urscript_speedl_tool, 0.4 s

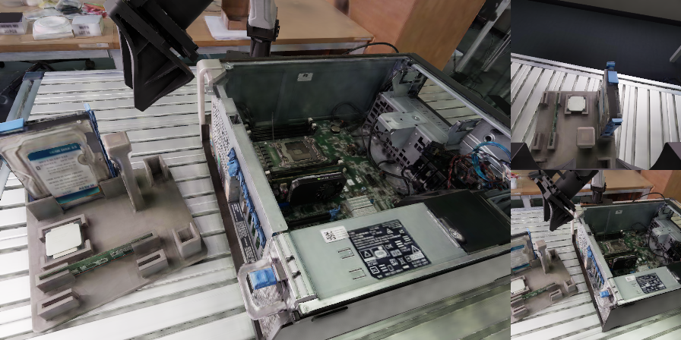R -120 197 303, -68 65 -33, -48 -6 87, 45. Camera 397, 8 73 68, 99 -11 0

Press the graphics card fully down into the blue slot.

speedl(in_tool([0.007, 0.000, -0.007, 0.00, 0.01, -0.01]), a=5)
rq_move(101)
